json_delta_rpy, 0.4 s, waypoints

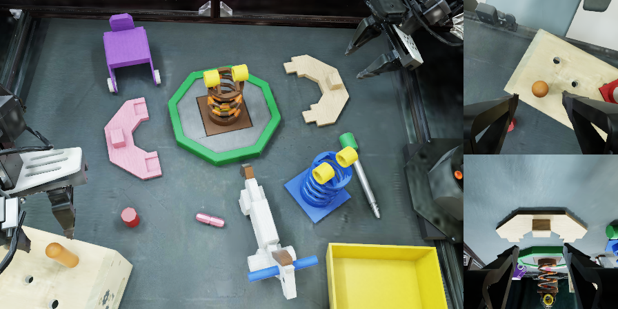R 257 -290 72, -15 61 -77, -97 -25 -1, 54. L -146 193 214, -48 -13 -86, -27 96 0, 43. Camera -261 -11 699, 44 -4 -90, 1 -100 5

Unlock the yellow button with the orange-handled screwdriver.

{"right": {"position": {"x": 0.1, "y": 0.2, "z": -0.2}, "rotation": {"roll": 0.0, "pitch": 0.0, "yaw": 0.1}}, "left": {"position": {"x": -10.6, "y": 1.9, "z": -30.4}, "rotation": {"roll": 0.9, "pitch": -0.1, "yaw": -0.5}, "grip": 0.72}}
